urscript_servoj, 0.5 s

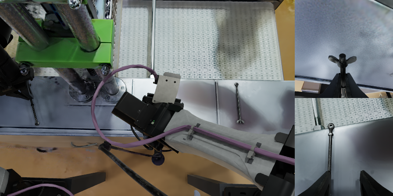R joints 60 109 61 -31 33 67, 258 -45 43, 56 -14 -82, -19 -98 4, 34. L joints 10 116 73 -70 4 -11, 263 339 37, -35 -15 -92, 38 -92 0, 5. Camera 89 -4 696, 26 1 -97, 3 -100 0
servoj([1.0457, 1.8937, 1.0574, -0.5435, 0.5836, 1.1609]) # right
rq_move(159) # right
servoj([0.1815, 2.0181, 1.2790, -1.2157, 0.0780, -0.1977]) # left
rq_move(242) # left

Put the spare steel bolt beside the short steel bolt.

servoj([1.0856, 1.9346, 1.1206, -0.5539, 0.6634, 1.2281]) # right
servoj([0.1373, 1.9779, 1.3105, -1.2634, 0.0192, -0.0502]) # left
rq_move(255) # left
